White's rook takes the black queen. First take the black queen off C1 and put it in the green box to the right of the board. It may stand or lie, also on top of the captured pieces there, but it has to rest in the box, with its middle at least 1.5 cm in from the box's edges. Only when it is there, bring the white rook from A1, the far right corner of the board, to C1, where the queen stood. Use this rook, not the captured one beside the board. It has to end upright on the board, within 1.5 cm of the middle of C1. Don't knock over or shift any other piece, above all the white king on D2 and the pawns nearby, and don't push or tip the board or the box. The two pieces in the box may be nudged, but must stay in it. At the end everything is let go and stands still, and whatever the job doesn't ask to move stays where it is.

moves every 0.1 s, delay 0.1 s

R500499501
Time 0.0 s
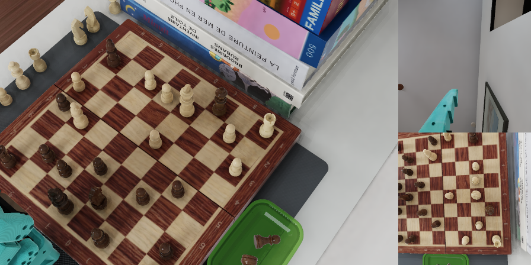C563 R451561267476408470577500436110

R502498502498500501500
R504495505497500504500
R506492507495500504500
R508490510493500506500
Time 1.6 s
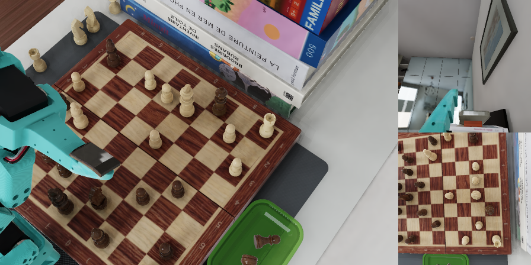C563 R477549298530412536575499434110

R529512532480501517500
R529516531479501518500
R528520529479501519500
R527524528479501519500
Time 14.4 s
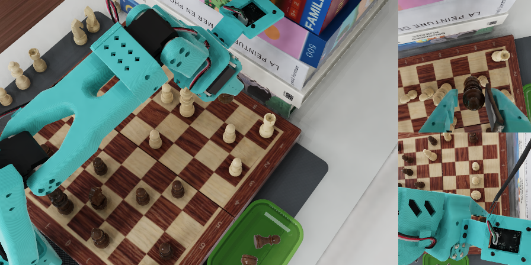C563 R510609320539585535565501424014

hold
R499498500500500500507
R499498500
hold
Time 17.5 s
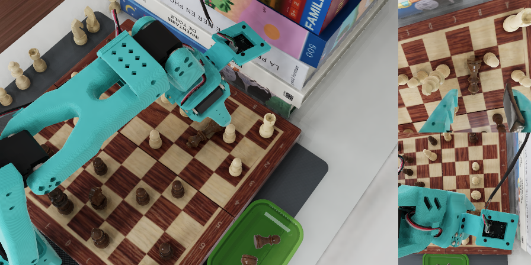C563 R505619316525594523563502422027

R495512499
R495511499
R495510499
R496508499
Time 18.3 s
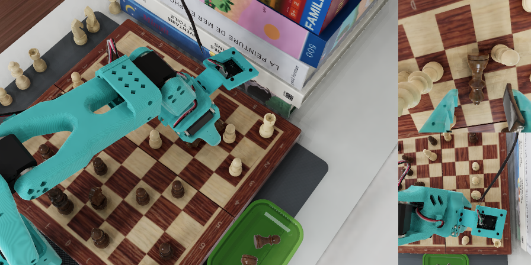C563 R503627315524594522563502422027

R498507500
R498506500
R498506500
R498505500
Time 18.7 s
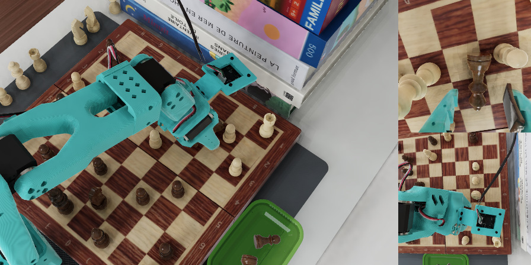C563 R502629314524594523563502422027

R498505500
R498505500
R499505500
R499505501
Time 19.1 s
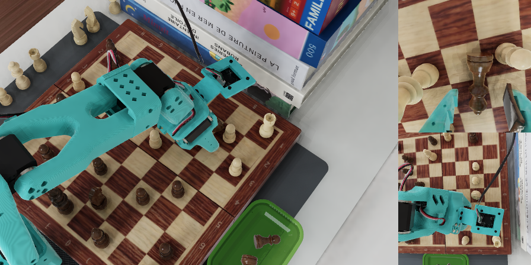C563 R502630314525594523563502422027

R498505501
R498505500
R498505500
R498505501
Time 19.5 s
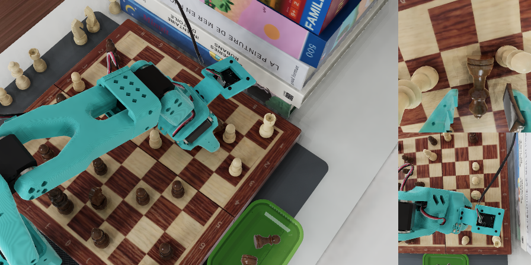C563 R503631315526594524563503422027

R499505500
R498506500
R498505500
R498504500
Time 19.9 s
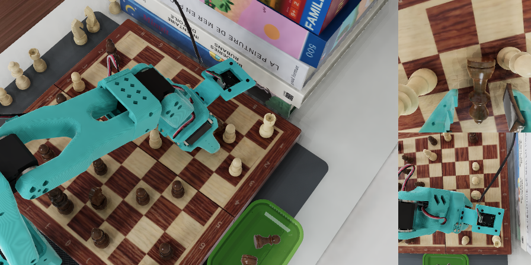C563 R503632315526594524563503422027

R498503500
R499502500
R498502500
R498502500
R498502500
R498502501
R498502501
R499502500
R499502500
R498502500
R498502500
R498502501
R498502501
R499502500
R499502500
R498502500
R498502500
R498502501
R498502501
R499502500
R499502500
R498502500
R498502500
R498502501
R498503500
R497504499
R496504498
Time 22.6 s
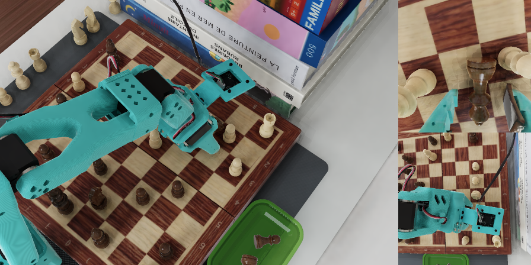C563 R503632315526593524563503422027

R496504498
R497504499
R497504499
R497503499
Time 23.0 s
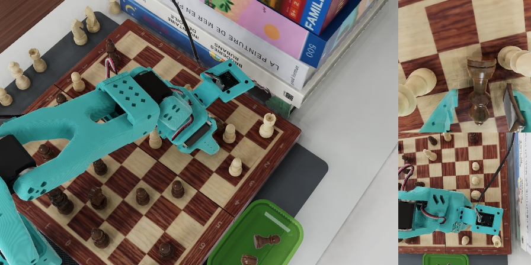C563 R503632315527593525563503422027

R497503499
R497504499
R497504499
R497503499
R497503499
R497504499
R497504499
R497503499
R497504499
R497504499
R497504499
R497504499
R497504499
R497504499
R497504499
R497504499
R497504499
R497504499
R497504499
R497504499
R497504499
R496502499
R496500498
R497501498
R497502499
R497503499
R497503499
R497503499
R497502499
R497502499
R497503499
R497503499
R497503499
R497502499
R497502499
R497503499
R497503499
R497503499
R497502499
R497502499
R497503499
R497503499
R497503499
R497502499
R497502499
R497503499
R497503499
R497503499
R497502499499499501495
R497502499499499501495
R497502499499499501489
R497503499499499501489
R497503499499500501489
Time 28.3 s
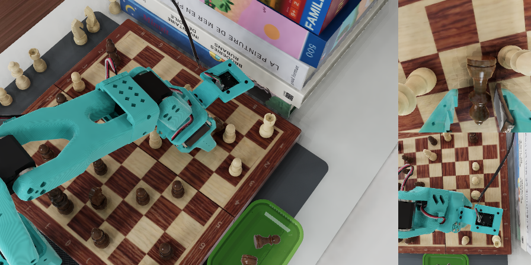C563 R502632314527593525563503422018

R497503499499500501492
R497503499499499501495
R497503499499499501495
R497503499499500501505
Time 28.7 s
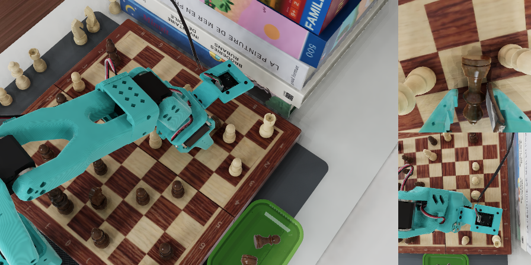C563 R502632314526593525563503422015

R497503500
R497503499
R498502499
R498502499
R498502500
R498502500
R497502500
R498502500
R498502500
R498502500
R498501500
R498502500
R498502500
R497502500
R498502499
R498502500
R498502500
R498502499
R498502500
R498502500
R497502500
R498502500
R498502500
R497502500
R498498500
R498495500
R498489500
R499484500
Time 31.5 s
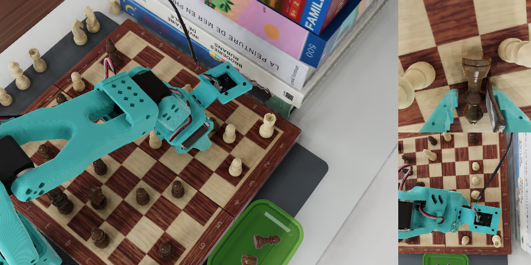C563 R501632313524594523563503422015

R501475500
R501470499500500499500
R505472493501504499500
R508476488501507499500
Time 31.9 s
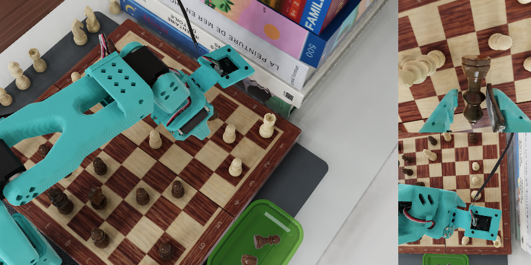C563 R501622313523595522562502422015

R505486491501505499500
R502495498
hold
hold
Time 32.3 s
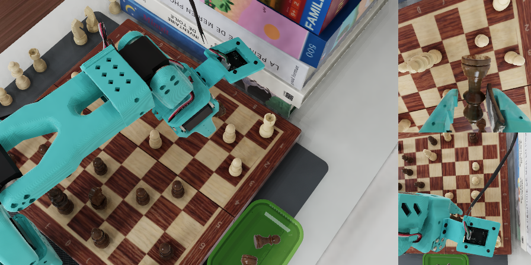C563 R503617311525594522559503419015

hold
R504501495498500500500
R507501490497501501500
R509502487497502502500
R509501488497502501500
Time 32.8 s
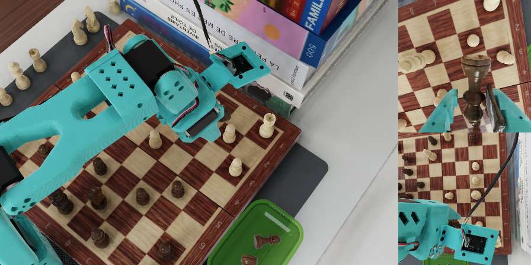C563 R504616308526594521558502419015

R508502487497502502500
R509502487497502502500
R509502488497502502500
R506502491
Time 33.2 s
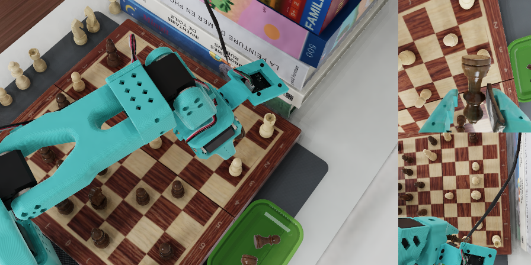C563 R508617303525596516556500417015

R505503491498501502500
R507504489498501502500
R508505488498502502500
R508505488498502502500
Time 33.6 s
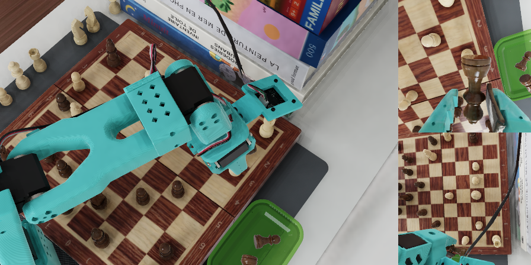C563 R511618300523596513554498416015

R508506488497501503500
R508506488497501503500
R508505488498501502500
R505504491499501502500
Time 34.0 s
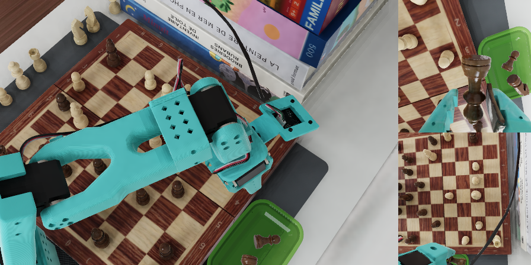C563 R514620295521597510553497415015

R505507492499501502500
R506509492499501502500
R506511490499501502500
R506510491499500502500
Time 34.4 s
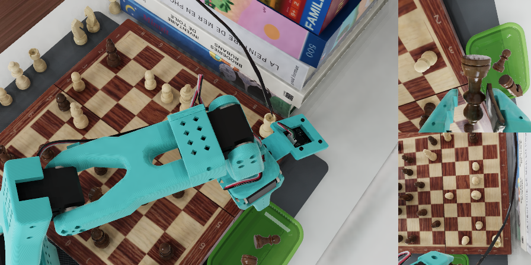C563 R516623291517598507552497415015

R506510492
R506509493499501501500
R504506495
R503507497
